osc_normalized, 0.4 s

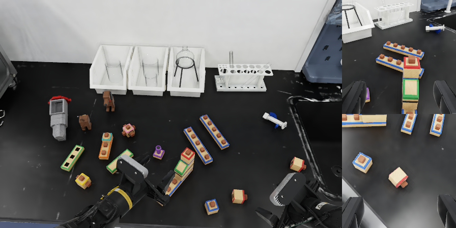R 241 -211 174, 53 39 -75, 73 -66 17, 68. L 319 75 164, 79 -54 -27, -56 -83 1, 65. Camera -1 24 766, 65 3 -76, 5 -100 0

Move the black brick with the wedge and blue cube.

[0.078, 0.098, -0.010, 0.023, 0.070, 0.221, -0.36, 0.010, -0.107, -0.233, 0.061, 0.088, -0.053, -0.31]
